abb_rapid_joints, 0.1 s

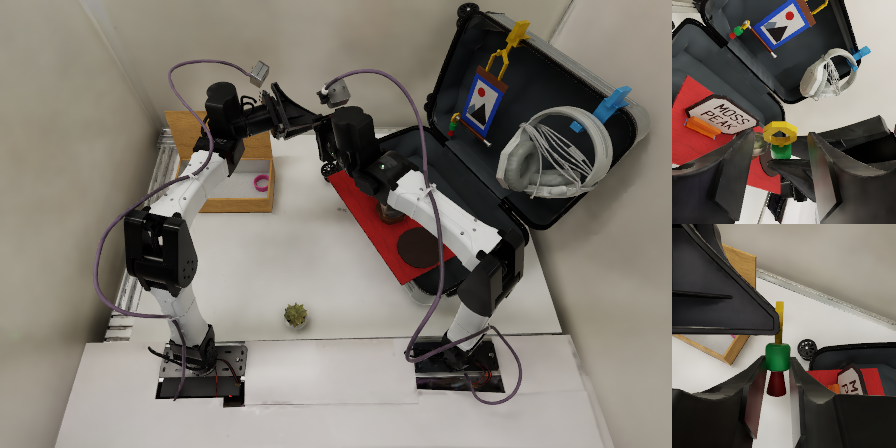R joints 42 99 99 -18 18 5, 416 13 344, 88 39 -28, 41 -91 2, 19. L joints -13 106 93 12 52 -60, 447 39 363, 41 -91 -1, -45 -21 87, 47. Camera -180 5 950, 52 -2 -86, -2 -100 2
T_ROB_R: MoveAbsJ [42.2,99.1,99.4,-17.7,17.7,4.8], vmax, fine, tool0;
T_ROB_R: g_MoveTo 19.2;
T_ROB_L: MoveAbsJ [-13.4,106.0,92.9,12.2,52.1,-59.8], vmax, fine, tool0;
T_ROB_L: g_MoveTo 47.2;

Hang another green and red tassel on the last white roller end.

T_ROB_R: MoveAbsJ [42.1,99.1,99.7,-17.8,17.7,4.8], vmax, fine, tool0;
T_ROB_R: g_MoveTo 0.0;
T_ROB_L: MoveAbsJ [-8.5,100.2,85.6,13.5,56.8,-59.3], vmax, fine, tool0;
T_ROB_L: g_MoveTo 48.0;
